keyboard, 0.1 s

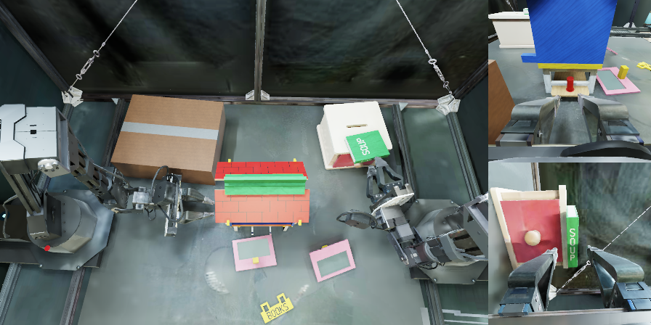R 313 673 302, -23 1 97, -1 -100 0, 40. L -100 748 216, 96 29 0, 0 -2 -100, 22. Camera 792, -1 91 42, 100 1 0

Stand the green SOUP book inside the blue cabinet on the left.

R> a1 w3
